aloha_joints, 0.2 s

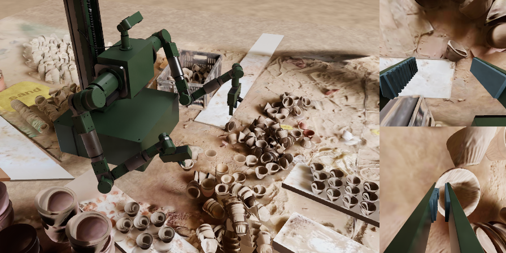R joints 112 -78 -120 -106 38 94 -66, 330 -94 36, 16 43 -89, 94 22 28, 9. L joints -123 -114 73 -101 36 124 26, 475 395 128, 0 0 -100, -2 -100 0, 86. Camera 873 -1470 1294, -28 78 -56, 94 34 0
[-2.145, -1.993, 1.269, -1.757, 0.623, 2.156, 0.447, 1.00, 1.947, -1.367, -2.087, -1.847, 0.657, 1.643, -1.157, 0.11]

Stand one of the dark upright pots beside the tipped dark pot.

[-2.140, -1.998, 1.272, -1.760, 0.626, 2.154, 0.446, 1.00, 1.945, -1.366, -2.093, -1.845, 0.649, 1.642, -1.157, 0.39]
